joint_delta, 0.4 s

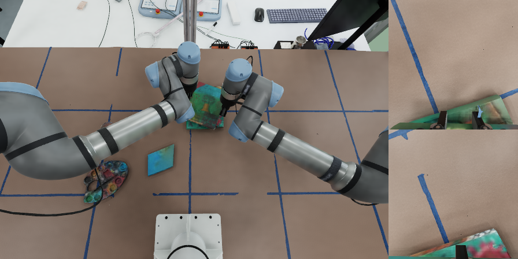R joints 42 -46 73 -80 117 171, 569 -168 49, -1 -1 -100, -92 39 0, 0. L joints -40 -164 -34 -111 -116 -128, 638 4 46, 1 2 -100, 92 -38 0, 43. Camera 194 -4 829, 34 -2 -94, -1 -100 2

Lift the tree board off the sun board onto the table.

R499502505501501499501 L501503485503495498501
